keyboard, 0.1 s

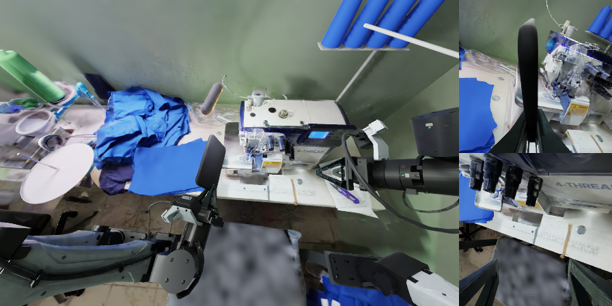R 249 339 136, -47 79 38, 88 44 17, 71. L -65 391 111, 25 2 97, 90 -37 -22, 10. Camera 566, -3 86 51, 100 4 0

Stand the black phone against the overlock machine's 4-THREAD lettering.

R> a11 r8 k1 e1 j1 z6 L> d5 r6 s13 e1 x10
